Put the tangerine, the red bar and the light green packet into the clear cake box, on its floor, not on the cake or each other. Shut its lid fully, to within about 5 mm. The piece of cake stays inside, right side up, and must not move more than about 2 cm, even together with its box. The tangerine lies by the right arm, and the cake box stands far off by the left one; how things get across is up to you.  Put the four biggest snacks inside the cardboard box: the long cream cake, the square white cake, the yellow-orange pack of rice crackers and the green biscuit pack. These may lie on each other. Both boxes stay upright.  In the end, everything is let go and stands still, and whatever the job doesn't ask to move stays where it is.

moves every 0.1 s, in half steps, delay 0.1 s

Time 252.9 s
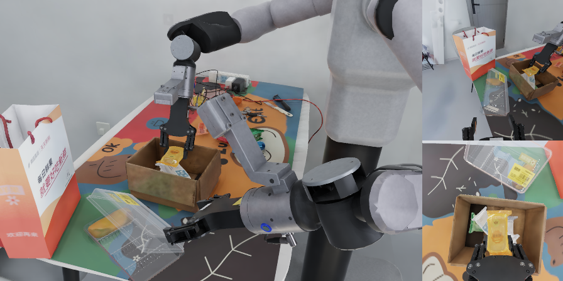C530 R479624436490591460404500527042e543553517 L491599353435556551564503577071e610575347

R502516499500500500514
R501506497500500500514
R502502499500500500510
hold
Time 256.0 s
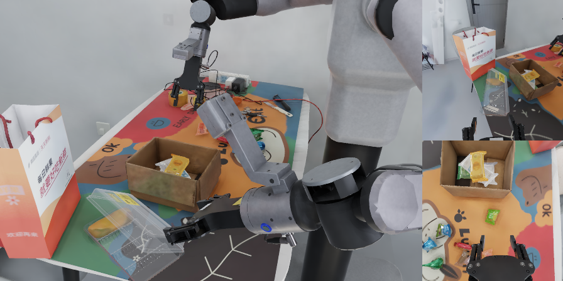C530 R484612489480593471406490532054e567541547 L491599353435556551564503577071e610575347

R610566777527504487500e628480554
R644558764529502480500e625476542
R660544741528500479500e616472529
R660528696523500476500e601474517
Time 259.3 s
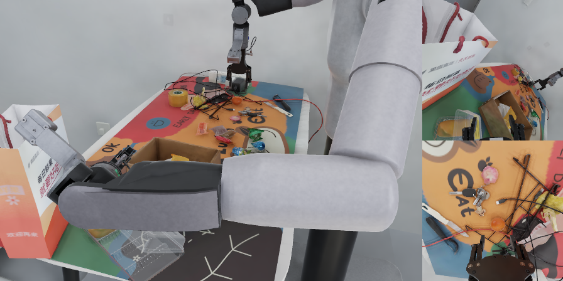C530 R529627568500600500404500529055e604533560 L451605397485547587564437545071e542565331

L468500437489488487500e474458488
L477498451490490491500e482468492
L484496470494494496500e490480495
L492498486e493490498
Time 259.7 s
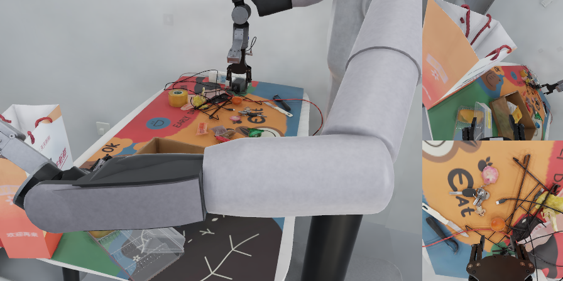C530 R529627568500600500404500529055e604533560 L445605385483554582555436554071e537557328

L499500496
hold
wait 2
L503512501
L503524503
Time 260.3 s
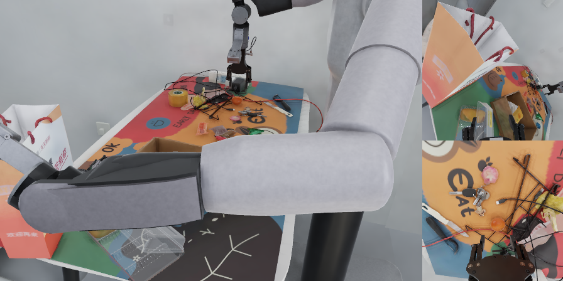C530 R529627568500600500404500529055e604533560 L445605385482554582555436554071e537557328

L506532504
L507534506
L506526504
L504524505
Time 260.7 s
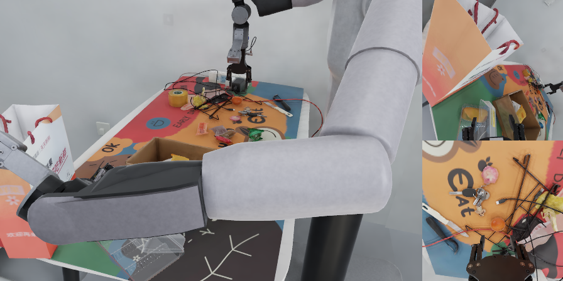C530 R529627568500600500404500529055e604533560 L445610386482554582555436554071e537558329

L503528503e496498501
L506534504e495500504
L504532500
L503520501
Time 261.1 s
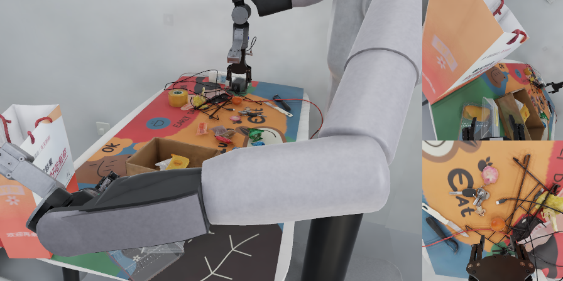C530 R529627568500600500404500529055e604533560 L446616386482554582555436554071e537559329

L511518511
L515516516
L519516521
L514510514
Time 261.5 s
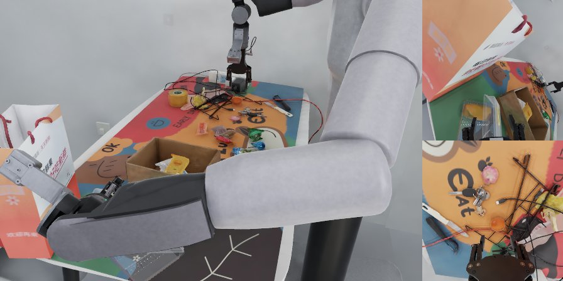C530 R529627568500600500404500529055e604533560 L448619388482555582554436554071e538560329

L511496513
L509482512
L514472514
L519470516
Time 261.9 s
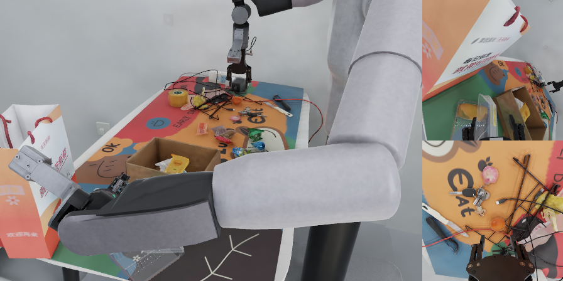C530 R529627568500600500404500529055e604533560 L451617391482554582554436554071e541560328

L523470521
L526472522
L526474524
L528478523
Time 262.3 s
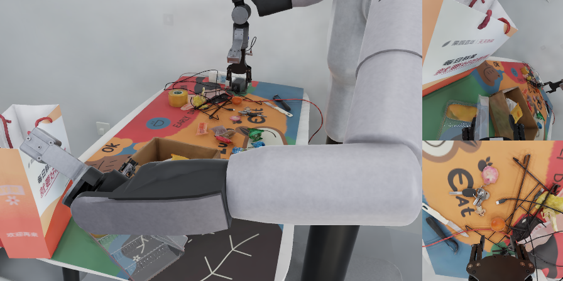C530 R529627568500600500404500529055e604533560 L455612395482554582554436554071e544558325

L526482522
L523486521e510484488
L520488518e508484488
L522494517
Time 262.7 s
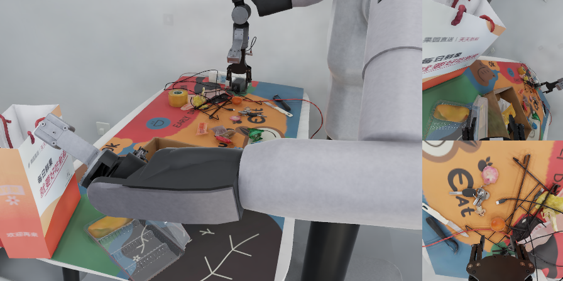C530 R529627568500600500404500529055e604533560 L459608400482554582554436554071e548557323

L522494519
L520492520
L514474480
L510454443
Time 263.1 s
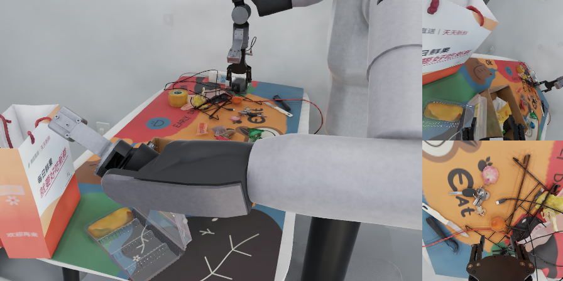C530 R529627568500600500404500529055e604533560 L464606402483554583554435553071e550553320

L519440482499510513489
L538438548498520522489
L552434585501526525480
L547430585502526527486
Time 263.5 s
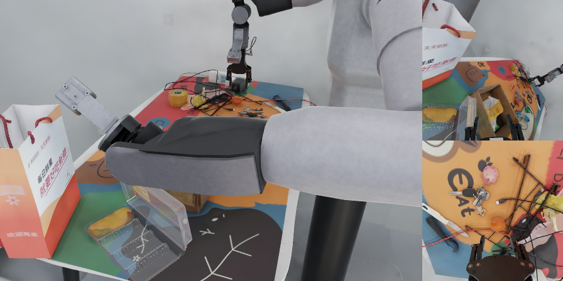C530 R529627568500600500404500529055e604533560 L468595404485552584565442548059e552545316

L527458549500514517492
L508484516500504506500
hold
hold
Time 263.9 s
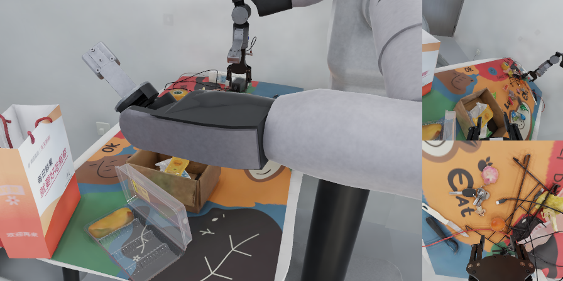C530 R529627568500600500404500529055e604533560 L473588412487551585574448542048e552544316

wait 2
L498500501e500502500
L496504506501502504500e499510503
L492512514503502507500e498520507
L491518521504504511500e495530510
L491522531506506515500e493540515
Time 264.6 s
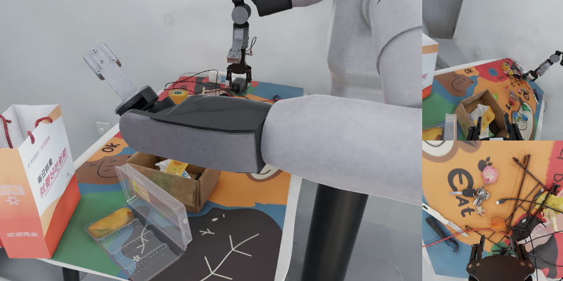C530 R529627568500600500404500529055e604533560 L472590414486550586577451541048e552546317

L492524546507508519500e489548521
L498526563508512521500e484554530
L505526580509518524500e476556537
L512524598508524527500e466558545
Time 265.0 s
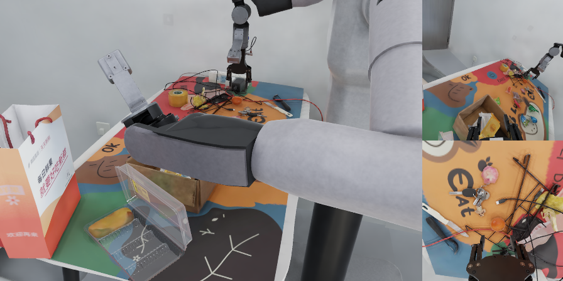C530 R529627568500600500404500529055e604533560 L471596425486543589588464531048e548557323

L523522617508532531500e457558555
L539514635507538536500e450554564
L555510648507544540500e444548573
L575506658506552545500e437540582
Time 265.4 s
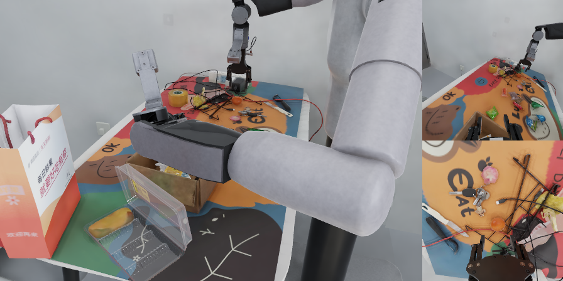C530 R529627568500600500404500529055e604533560 L478601450499538592599488506048e539567335

L593504659505558547500e431528588
L608504654502564551500e428516596
L621508642500570556500e425504601
L629516624498574561500e427490605
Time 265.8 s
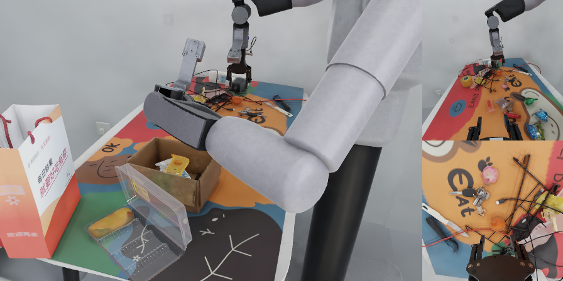C530 R529627568500600500404500529055e604533560 L496603476521541589593520468048e528571350

L628528599495576564500e430478604
L618540573491578566500e437466603
L600552548487578567500e443456603
L574560525486576570500e450448598
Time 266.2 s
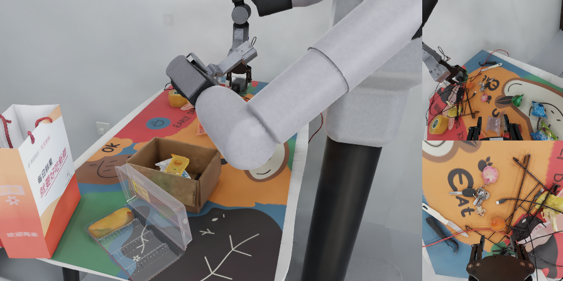C530 R529627568500600500404500529055e604533560 L520611493542560568546551427048e515567370

L547564506483572568500e460444590
L518564491481568567500e466440586
L494556483479562564500e474440578
L472546478478556560500e482442571
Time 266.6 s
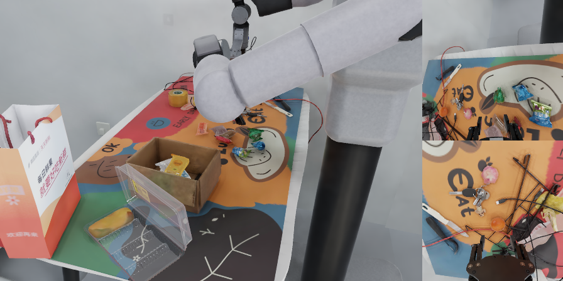C530 R529627568500600500404500529055e604533560 L527625493533586539479547414048e507557387

L457536478480548555500e489448560
L452526482482540548500e493454550
L455516483485532538500e496462540
L464506490489524528500e498470529
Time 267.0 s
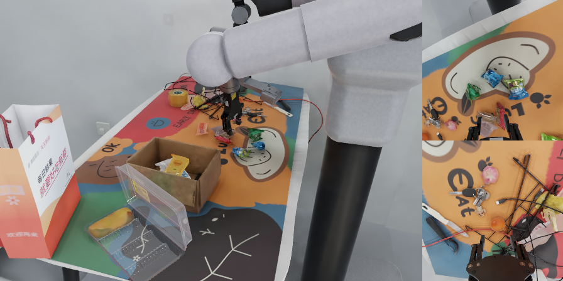C530 R529627568500600500404500529055e604533560 L518632489506598518437517424048e505547399

L476502494494512517500e500482517
L490500497497504508500e501492508
hold
hold
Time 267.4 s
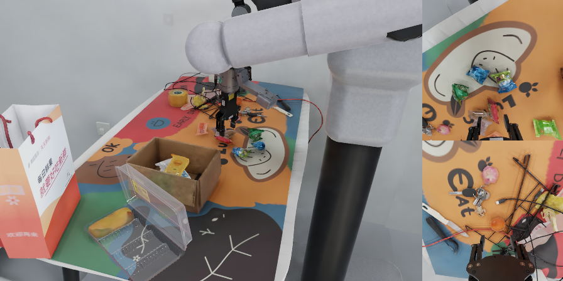C530 R529627568500600500404500529055e604533560 L515632488499599515432510427048e505544402

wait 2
L503512501
L504524500
L506530498
L504532499
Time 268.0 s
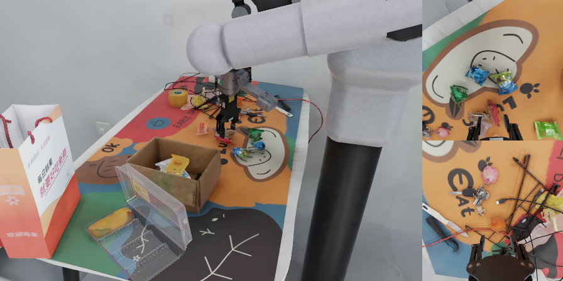C530 R529627568500600500404500529055e604533560 L515635488499599515432510427048e505545403

L501532502
L501532502
L500532500
L502532499
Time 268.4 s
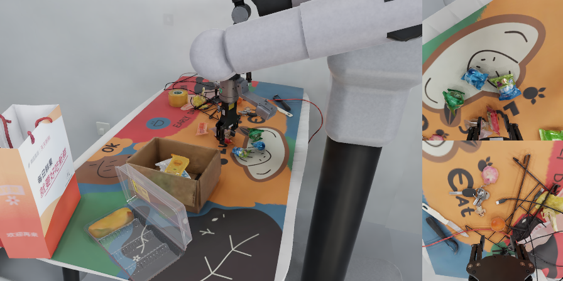C530 R529627568500600500404500529055e604533560 L515641488499599515432510427048e507548404

L502522499
L502510499499500498494
L500504500500500500494
L503504501502500499487
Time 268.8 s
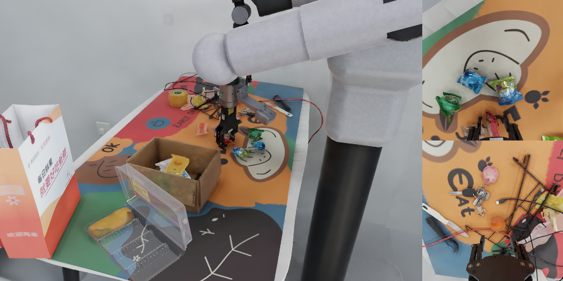C530 R529627568500600500404500529055e604533560 L515644488499599514432510427044e507550404

L504502500502500499487
L504502499499500498487
L502502499500500500487
L500502500500500500487
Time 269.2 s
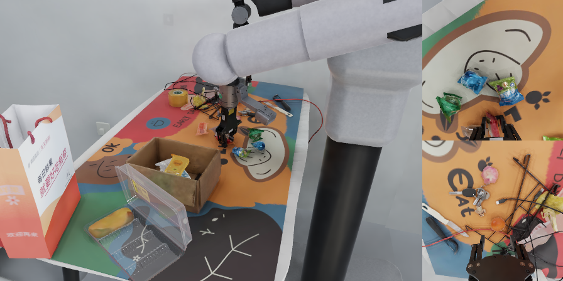C530 R529627568500600500404500529055e604533560 L515644488499599515432510427028e507550404

L502502499500500500487
L502502499500500500488
L502500499500500500489
L502500499500500500494
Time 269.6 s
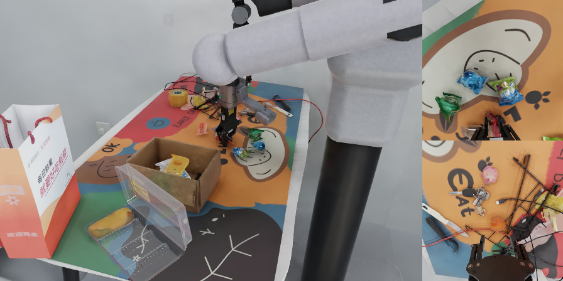C530 R529627568500600500404500529055e604533560 L515644488499599515432510427019e507550404

L500500500500500500494
L500454500500500500494
L500408500500500500504
L495378508
